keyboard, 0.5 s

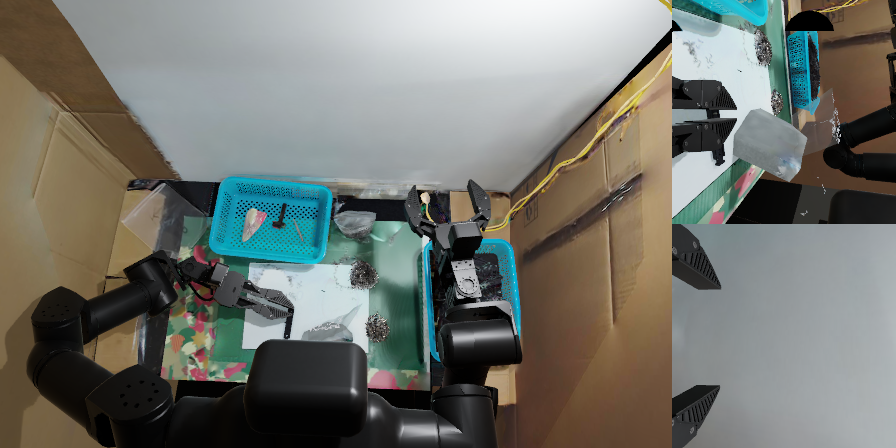R 206 951 396, -10 24 97, 99 -1 10, 108. L -125 1202 167, 91 29 -29, -31 0 -95, 11. Camera 1229, -1 95 30, 100 1 0

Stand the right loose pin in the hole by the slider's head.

L> d25 r28 w16 i2 e1 j9
